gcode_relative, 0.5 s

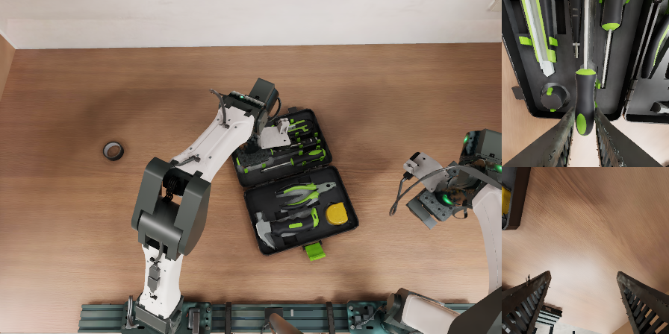R 252 -341 119, 18 -6 -98, 64 -75 16, 93. L 379 62 67, 4 -3 -100, -96 -29 -3, 27. Camera 38 45 886, 35 2 -93, 0 -100 -2

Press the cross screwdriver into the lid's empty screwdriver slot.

T1 G91 G1 X0.0 Y0.4 Z-0.4 A0.0 B0.1 C0.0 S94.4
T2 G91 G1 X0.1 Y-0.1 Z-0.7 A-0.1 B-0.1 C0.1 S0.0
